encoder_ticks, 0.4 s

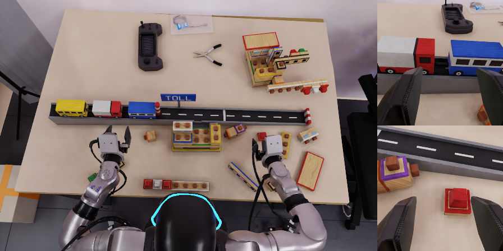R joints -29 -79 44 -2 82 4 -5, 350 -245 53, 84 19 -51, 22 -98 -1, 51. L joints -4 61 6 -32 -70 25 31, 332 235 144, 97 2 -26, 2 -100 0, 51. Camera 49 -6 985, 34 2 -94, 6 -100 0
1718,1146,2546,2026,2978,2088,1987,51,1998,2742,2112,1689,1254,2327,2402,51

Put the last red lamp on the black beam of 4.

1708,1166,2546,2074,2981,2092,1980,52,1998,2742,2112,1689,1254,2327,2402,51
